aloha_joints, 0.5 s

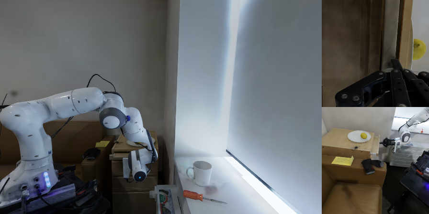R joints -46 75 27 -100 87 123 -83, 629 25 164, 63 76 -12, 8 9 99, 1. Camera -200 -848 732, 79 60 -13, 61 -79 2
[-0.805, 1.303, 0.472, -1.737, 1.523, 2.152, -1.457, 0.01]

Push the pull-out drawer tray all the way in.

[-0.764, 1.467, 0.546, -1.582, 1.631, 2.138, -1.532, 0.00]
